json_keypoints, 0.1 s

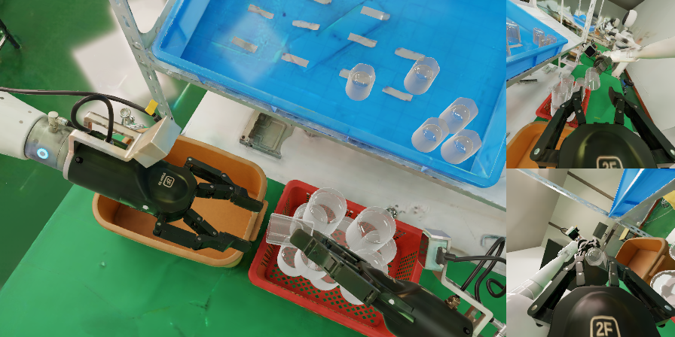R 396 -19 328, 24 96 12, 47 -1 -88, 40. L 383 49 332, 2 -97 -24, -94 -10 34, 59. Camera 248 -7 886, 36 13 -92, 35 -94 0
{"right": {"points": [366.6, -134.5, 313.0, 381.6, -18.9, 354.1, 409.8, -19.2, 301.4]}, "left": {"points": [380.9, 165.6, 360.6, 345.8, 45.1, 345.7, 420.0, 52.9, 318.8]}}

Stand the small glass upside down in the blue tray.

{"right": {"points": [380.2, -146.6, 333.5, 406.5, -29.9, 347.8, 416.5, -31.8, 330.6]}, "left": {"points": [369.2, 189.1, 363.6, 332.9, 68.3, 348.9, 410.8, 77.1, 320.4]}}
